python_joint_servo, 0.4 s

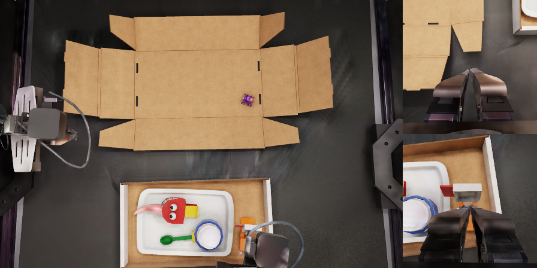R joints 34 28 -3 -23 86 136, -152 -97 80, 49 -6 -87, -10 -99 1, 0. L joints 27 -39 69 -15 37 35, 64 270 85, 0 -43 -90, -100 0 0, 0. Camera -10 5 717, 12 0 -99, 0 -100 0
right.servo_j([0.598, 0.496, -0.047, -0.397, 1.501, 2.377])
right.gripper.move(0.000)
left.servo_j([0.475, -0.676, 1.198, -0.264, 0.642, 0.617])
left.gripper.move(0.000)

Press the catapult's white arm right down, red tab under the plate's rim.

right.servo_j([0.603, 0.502, -0.059, -0.404, 1.507, 2.378])
